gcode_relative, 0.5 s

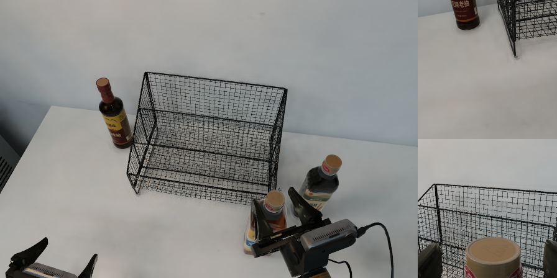R 287 -109 249, 89 45 6, 45 -89 0, 68. L 171 283 131, 91 -7 -40, -13 -98 -13, 100. Camera 23 -25 781, 58 8 -81, 14 -99 0

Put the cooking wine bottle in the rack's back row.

T1 G91 G1 X0.4 Y0.3 Z-0.6 A-0.1 B-0.1 C0.0 S67.9
